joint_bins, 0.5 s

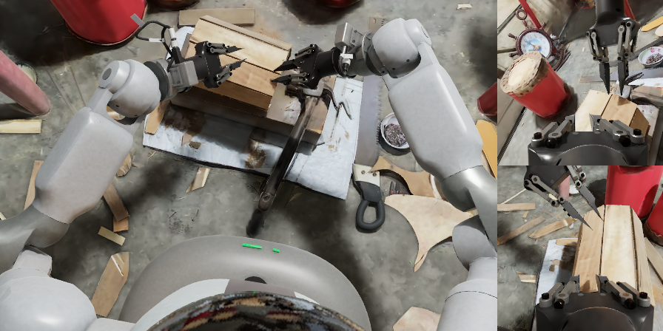R joints -7 70 -27 59 9 -18 -65, 564 57 292, -1 71 -71, 100 0 -1, 24. L joints 50 -57 -15 -98 16 19 45, 575 139 333, 64 -51 -58, -77 -42 -49, 21. Camera 118 19 1265, 23 5 -97, 22 -98 0

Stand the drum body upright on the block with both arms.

83 126 156 97 163 200 139 132 101 136 173 116 175 162 151 160
